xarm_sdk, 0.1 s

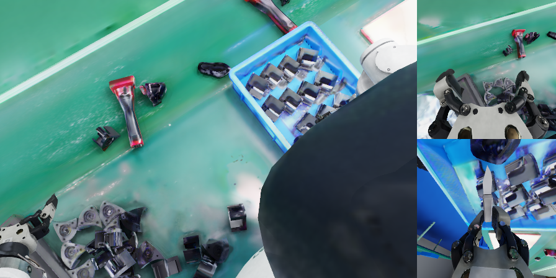R 212 -396 118, -16 4 -99, 97 -19 -16, 17. L 459 336 251, 78 -25 -58, -29 -96 2, 120. Camera 172 79 992, 24 -17 -95, -57 -82 0
right.set_servo_cartesian([211.8, -395.7, 117.6, -170.6, -0.7, 78.9])
right.set_gripper_position(121)
left.set_servo_cartesian([458.5, 335.8, 250.5, 177.9, -54.8, -15.3])
left.set_gripper_position(850)

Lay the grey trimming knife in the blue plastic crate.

right.set_servo_cartesian([180.6, -448.5, 109.7, -168.0, -0.2, 85.5])
right.set_gripper_position(0)
